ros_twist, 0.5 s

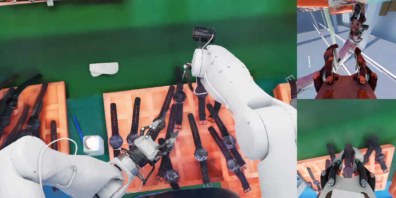R 578 -183 75, 29 -6 -95, -21 -98 0, 18. L 373 -44 185, 60 -80 -2, 80 60 0, 45. Camera 191 37 1280, 24 -2 -97, -10 -99 0

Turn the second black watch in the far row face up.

right_twist: {linear: {x: 0.005, y: 0.003, z: -0.040}, angular: {x: 0.01, y: 0.00, z: 0.05}}
right_gripper: {position: 0.000}
left_twist: {linear: {x: 0.000, y: 0.000, z: 0.000}, angular: {x: 0.00, y: 0.00, z: 0.00}}
left_gripper: {position: 0.046}
